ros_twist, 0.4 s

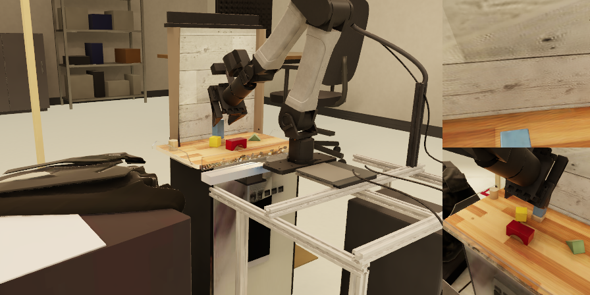R 329 9 69, 84 -8 -54, -10 -100 0, 53. Camera -720 754 324, 79 -56 -25, -58 -82 1

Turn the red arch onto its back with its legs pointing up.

twist: {linear: {x: -0.051, y: 0.021, z: 0.030}, angular: {x: 0.24, y: 0.57, z: -0.69}}
gripper: {position: 0.053}
